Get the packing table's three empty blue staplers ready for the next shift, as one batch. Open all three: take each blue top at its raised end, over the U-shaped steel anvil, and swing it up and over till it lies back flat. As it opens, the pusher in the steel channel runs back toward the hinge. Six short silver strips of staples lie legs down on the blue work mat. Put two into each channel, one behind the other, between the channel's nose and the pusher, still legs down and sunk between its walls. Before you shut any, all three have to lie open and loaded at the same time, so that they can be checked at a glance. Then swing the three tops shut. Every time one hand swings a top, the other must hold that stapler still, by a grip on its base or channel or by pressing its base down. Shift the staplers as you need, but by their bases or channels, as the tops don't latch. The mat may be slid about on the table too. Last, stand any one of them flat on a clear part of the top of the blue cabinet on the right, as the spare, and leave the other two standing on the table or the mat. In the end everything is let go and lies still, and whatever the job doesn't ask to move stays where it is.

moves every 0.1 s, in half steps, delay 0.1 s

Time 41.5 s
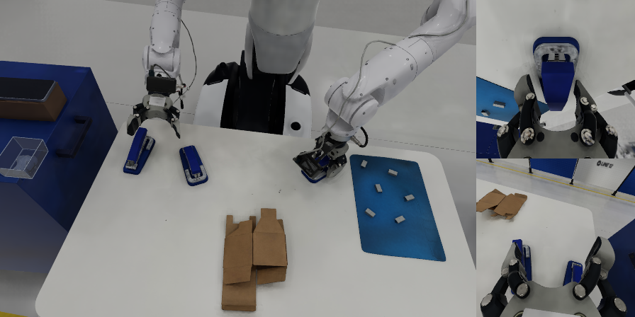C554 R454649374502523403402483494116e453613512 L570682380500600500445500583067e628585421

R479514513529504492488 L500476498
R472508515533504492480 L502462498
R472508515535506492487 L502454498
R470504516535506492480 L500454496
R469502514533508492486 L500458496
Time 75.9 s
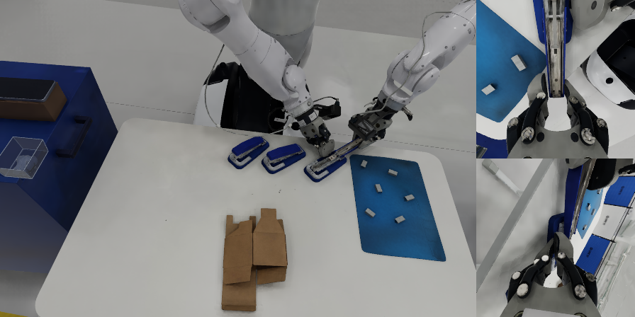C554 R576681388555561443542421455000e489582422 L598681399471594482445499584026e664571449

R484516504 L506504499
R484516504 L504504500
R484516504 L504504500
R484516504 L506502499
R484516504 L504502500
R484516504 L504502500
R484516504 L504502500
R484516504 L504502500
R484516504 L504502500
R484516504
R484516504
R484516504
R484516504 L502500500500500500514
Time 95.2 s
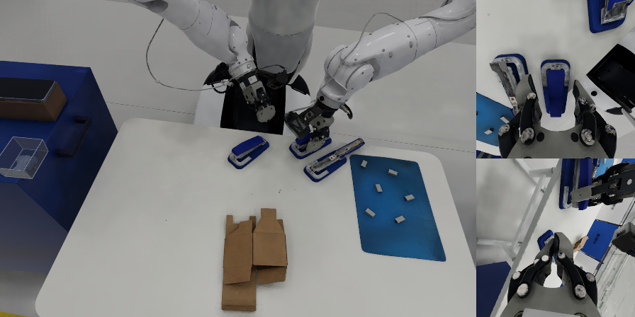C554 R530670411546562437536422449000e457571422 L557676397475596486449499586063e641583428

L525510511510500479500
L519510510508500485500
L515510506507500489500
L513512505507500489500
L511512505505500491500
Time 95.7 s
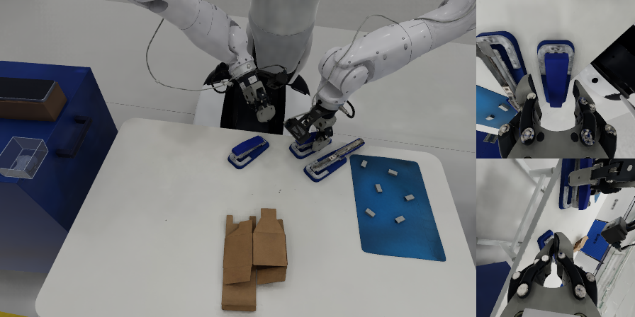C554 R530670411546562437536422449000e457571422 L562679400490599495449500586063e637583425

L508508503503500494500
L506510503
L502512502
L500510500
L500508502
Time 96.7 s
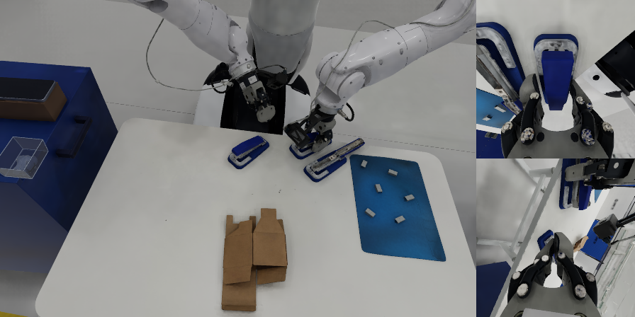C554 R530670411546562437536422449000e457571422 L564682400494600496449500586051e635584424

L498502500500500500490
L500502500
L500502500
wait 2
L498484500
L496468498
L476456483
L455456463
L438468455
L436480453
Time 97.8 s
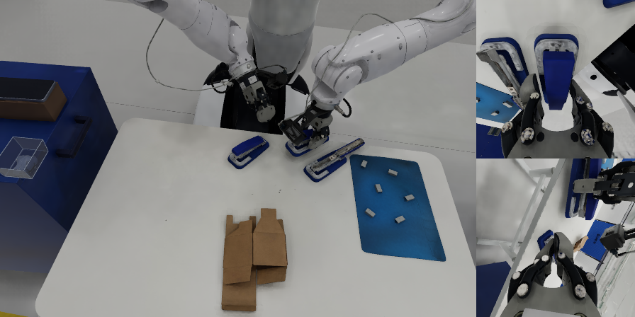C554 R530670411546562437536422449000e457571422 L558675397494600497449499586051e632583421

L456490467
L462498468
L462504470
L467500476
L476506481500498500490
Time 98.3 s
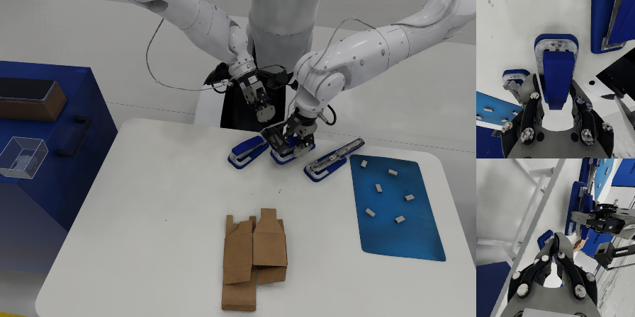C554 R530670411546562437536422449000e457571422 L548675390494600497449500586050e621584417

L480512480
L478512484
L485508492
L492508497
L496512498
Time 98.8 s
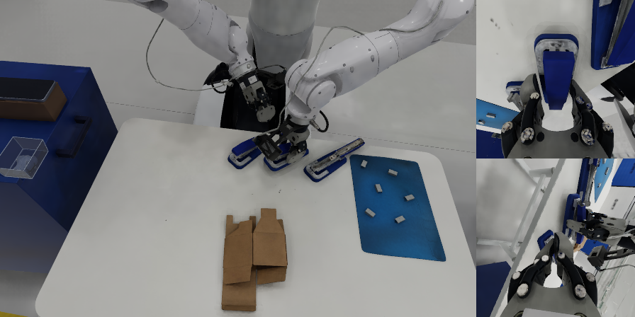C554 R530670411546562437536422449000e457571422 L543678387494600496448500586050e614585417

L498514498
L498512498
L498512498
L498512500
L500508500500500500518
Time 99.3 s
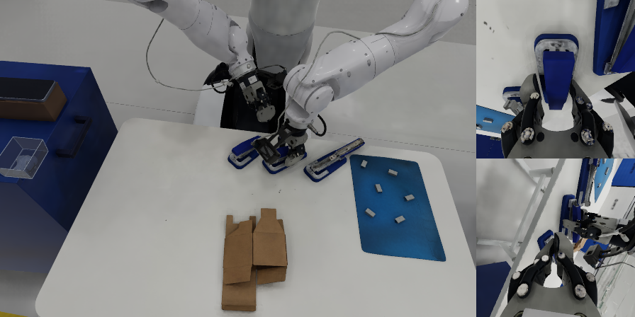C554 R530670411546562437536422449000e457571422 L542681386494600497448500585050e613587417

L500502500500500500518
L500502500500500500514
L500500500
hold
hold
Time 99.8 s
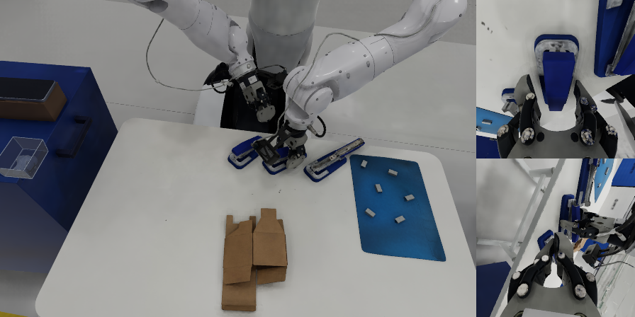C554 R530670411546562437536422449000e457571422 L542682386494600496448500585067e613587417

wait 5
L502484500
L502470500
R504484500 L500450496
R510470501 L497436494
R526468483500498500500 L493426493497500504494
R540476465500496500500 L489422491495500509494
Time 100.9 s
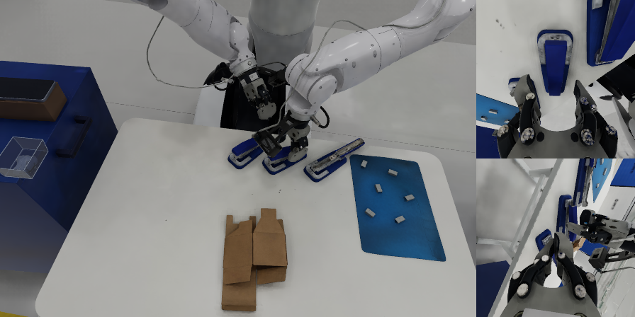C554 R531667411546563437537422449000e457569422 L542672387494600497448500586066e616583416

R536482465 L491442493497500506500
R536492462498494500500 L480460484495500507489
R535502460500492500500 L472472481495498509490
R535500456498494500500 L465474480495498509493
R521500471 L478484486497500506500
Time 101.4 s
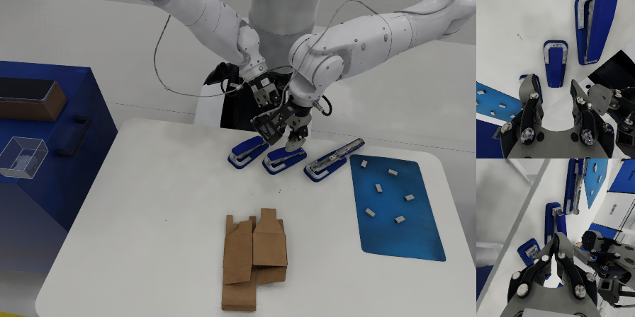C554 R539665404548563440539423450000e460567420 L539662385488599493448500586053e618579415

R519502478498496500500e502508502 L482498488497500504489
R518508480e502510502 L485510490497500504490e491494495
R516508480500498498500 L485512492497500504493e490496497
R514508484 L491510491
R512506486500498500500 L491508491498498502500
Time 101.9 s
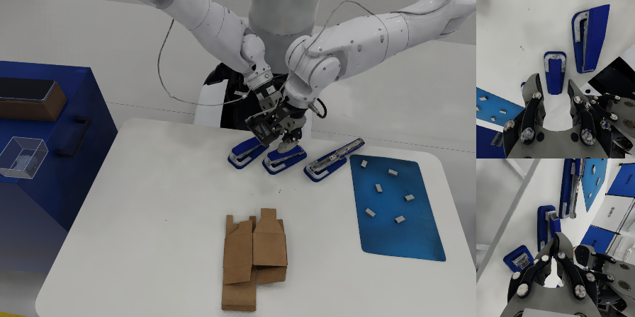C554 R543667398550563441541422452000e461568420 L534662382484598490448500586042e616579414

R509504493 L493506495
R508506497 L496510498
R508510497 L496512498
R507512495500498500500 L496516500
R505510495 L496512498
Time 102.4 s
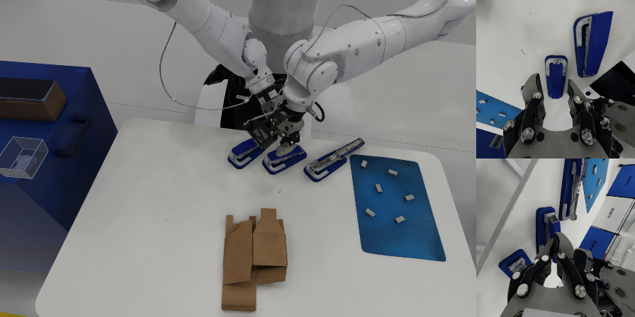C554 R545668396550563441541422452000e462569420 L533663381483598490448500585042e615580414

R504504498 L496506500
R504502502
R504500502
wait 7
R505508493 L500506498500502502500
R510518487 L500512496500506502500
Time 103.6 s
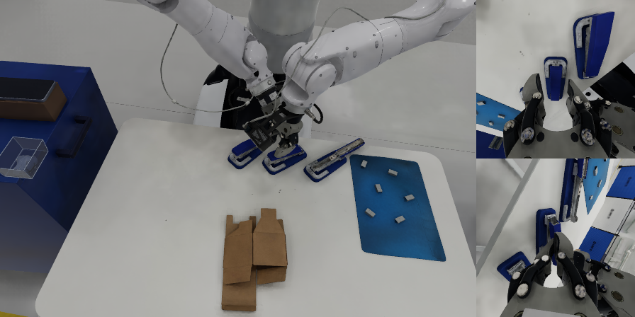C554 R546670395551563441542422452000e463570420 L532665381483598490448500585042e614581414

R507530491 L500520496
R502538498 L498524496
R500526502 L498516500
R498524502 L498518500
R498524502 L496522498
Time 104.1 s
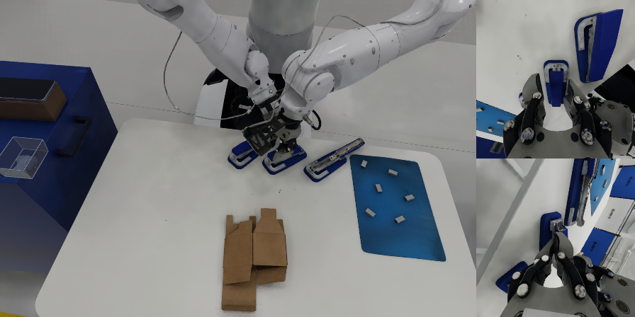C554 R547676394550563441541422452000e466575421 L532669380482598490450499586042e613582415

R496520502 L498520500
R498516502 L498516500
R500514500 L498514498
R498512502 L498512500
R497512504 L500508500
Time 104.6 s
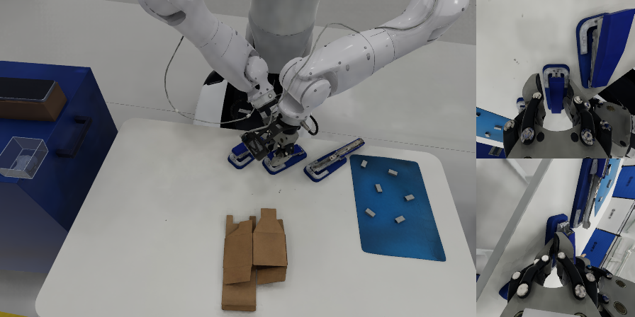C554 R547680393550563441541422452000e467578421 L531673380482598490450499586042e611584415

R495514507 L498506500
R495516509 L498508500
R493516509 L498506500
R491516509 L500504500500500500494
R491516511 L500500500500500500494
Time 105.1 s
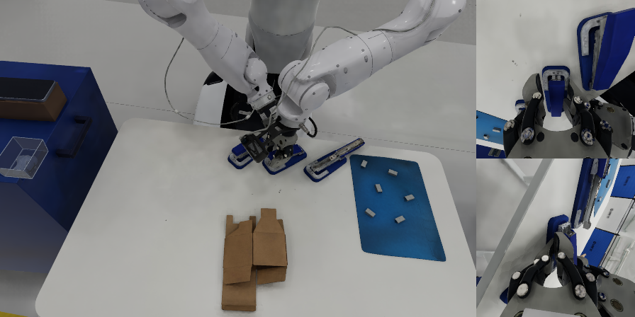C554 R547681393551561440540421453000e467579422 L531675380482598490450499586041e610585416

R491516511 L500500500500500500488
R491516511 L500500500500500500488
R491516511 L500500500500500500488
R491516511 L500500500500500500488
R491516511 L500500500500500500488
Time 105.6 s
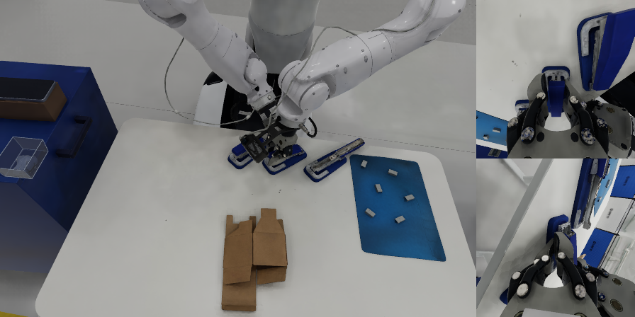C554 R547681393552561440540421453000e467579422 L531675380482598490450499586026e610585416

R491516511 L500500500500500500494
R491516511 L500500500500500500494
R491516511 L500500500500500500494
R491516511 L500500500500500500504
R491516511
R491516511
R491516511
R491516511
R491516511
R491516511
R489516511
R489516511
R491516511
R491516511
R491516511
R489516511 L502494500
R489516511 L502486502
R491516511 L506476503
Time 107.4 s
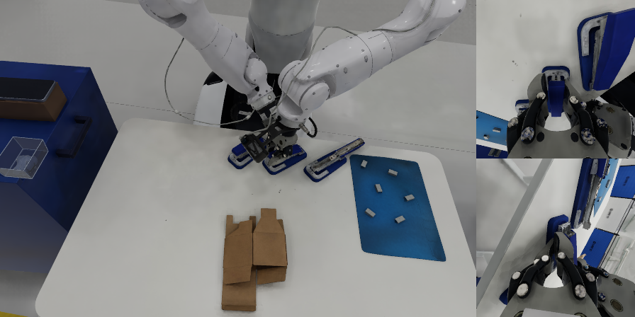C554 R547681393552561440540421453000e467579422 L531675380482598490450500586026e610585416

R489516511 L509468505500500502500
R489516511 L511464509
R489516511 L515462510498500502500
R489516511 L520464512
R489516511 L522464514
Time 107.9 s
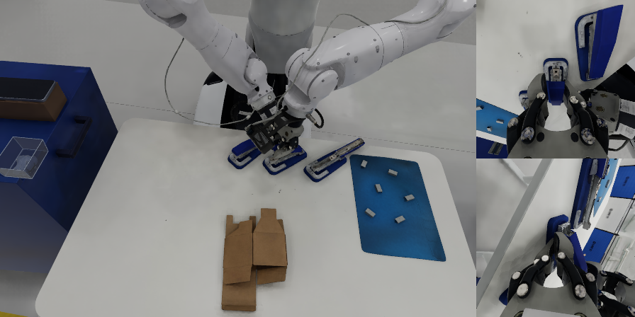C554 R547681393552561440540421454000e467579422 L533668381481597489449500586026e615582415

R489516511 L524468515500500502500
R489516511 L526470517
R489516511 L528474519498502502500
R489516511 L530476519
R489516511 L533482520
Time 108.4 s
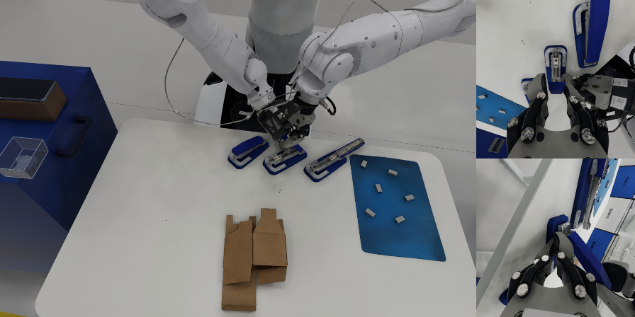C554 R547681393552561440540421454000e467579422 L540660384479597488449500586026e625578416

R489516511 L537484520500500502500e543500519
R489516511 L539488522e545502523
R489516511 L539492522
R489516511 L539496522500500500500
R489516511 L541500523
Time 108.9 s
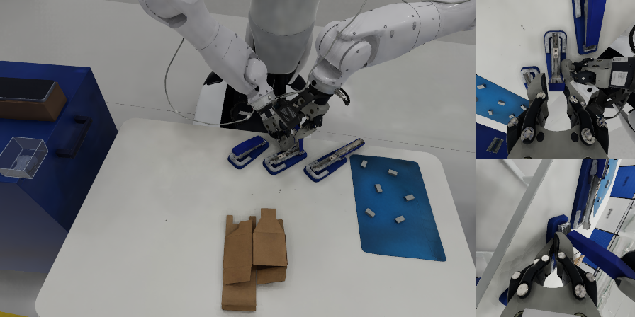C554 R548681393552561440540421454000e467579422 L547656389477596487450499586026e635577421

R489516511 L541506523498500500500
R489516511 L541510521
R489516511 L541514523500500500500
R489516511 L541518523
R489516511 L541524523500500500500
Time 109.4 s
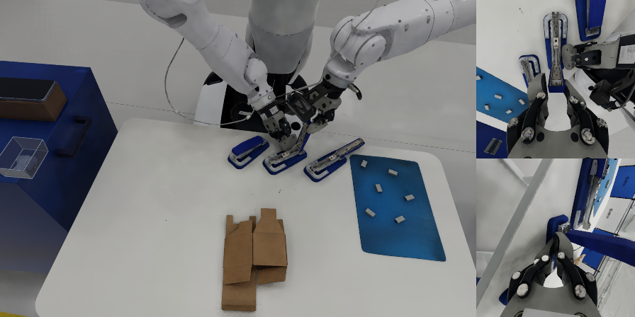C554 R548681393552561440540421454000e467579422 L555657394474596485450500587026e644576426

R489516511 L541528523
R489516511 L541534523502498500500
R489516511 L539536522
R489516511 L500500500
R489516511 L500500500500500500500
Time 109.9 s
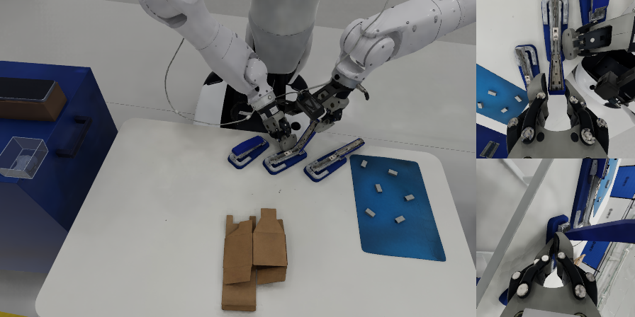C554 R548681393552561440540421454000e467579422 L562660397473595485450499586026e649575430

R489516511 L480484488497502504500
R489516511 L493492495
R489516511 L495492495
R489516511 L498494496
R489516511 L498494496
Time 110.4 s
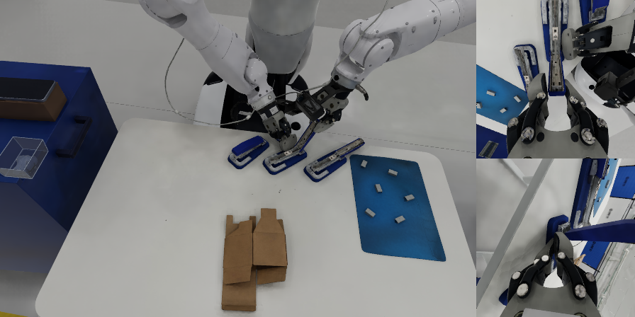C554 R548681393552561440540421454000e468579422 L561660397473595485450499586026e649576430

R489516511 L504496498498500498500
R489516511 L508498499500500496500
R487516512 L514506502
R487516512 L521514506498500500500
R487516510 L525524509
R487516510 L528530513
R487516510 L528538513
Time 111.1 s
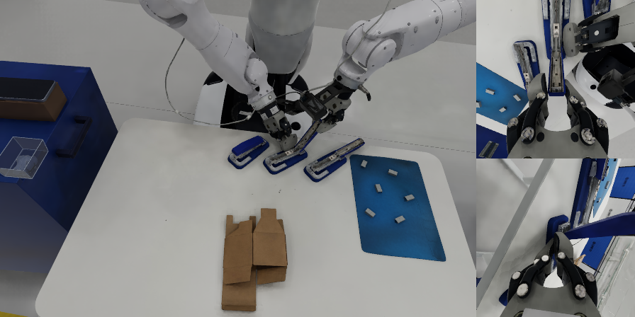C554 R548681393552561440540421454000e468579422 L563662398473595484450500587026e651576432

R487516510 L526540513498500500500
R487516510 L521542510
R487516512 L517542508500500502500
R487516512 L513540505
R487516512 L506536503498500504500
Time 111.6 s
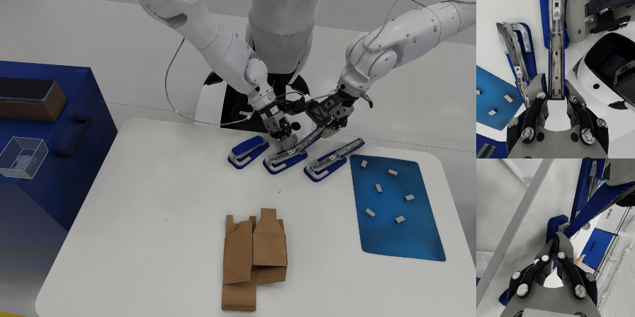C554 R548681393552561440540421454000e468579422 L569671401473595484450500587026e653577436

R487516512 L502522500
R487516512 L498516498
R487516512 L498516498
R487516512 L498518498
R487516512 L496514497
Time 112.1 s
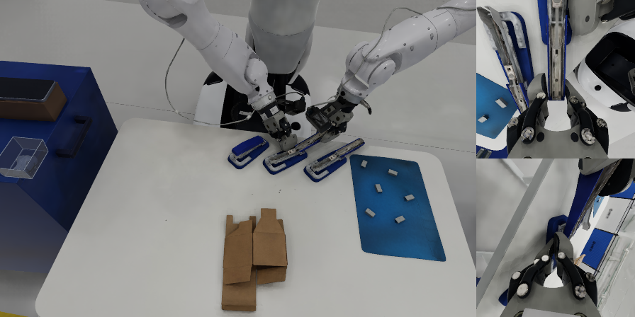C554 R548681393552561440540421454000e468579422 L570677402471594484450500587026e653579437

R487516512 L496512497
R487516512 L496512497496500502500e499514508
R487516512 L496514497e499514508
R487516512 L494508497
R487516512 L494500497
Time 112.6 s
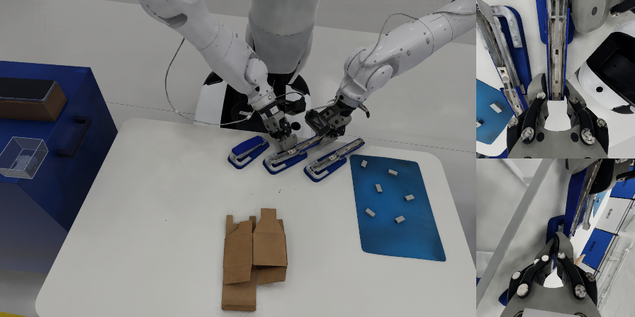C554 R548681393552561440540421454000e468579422 L570681402471594483450500586026e652582437

R487516512 L496498497
R487516512 L496498497
R487516512 L496496497
R487516512 L496496497
R487516512 L496498497
R487516512 L496498497
R487516512 L496498497
R487516512 L496498497
R487516512 L496496497
R487516512 L496496497
R487516512 L496496497
R487516512 L496498497498500502514
R487516512 L496496497498500502513
R487516512 L500500502500500500509
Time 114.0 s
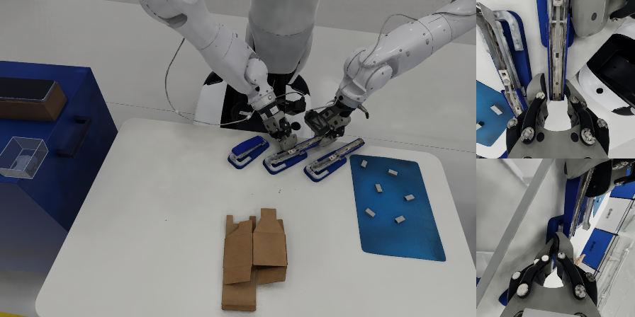C554 R548681393552561440540421454000e468579422 L569680401470594482450501586033e652582437

R487516512 L505504505
R487516512 L506504503
R487516512 L504504503
R491506507 L506494503
R493496505 L509484505
R491488509 L509472505
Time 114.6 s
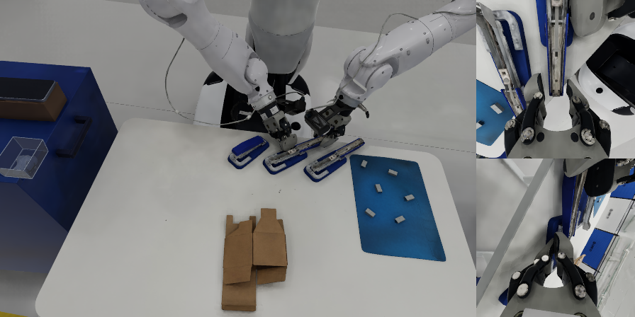C554 R548681393551562441541422453000e467579422 L570680401470594482450500587037e653581438

R489480511 L510464503
R493486507 L502448500500498500500
R494496503 L496434498
R489492507 L467436490500496500500
R484486516 L448448482500494498500
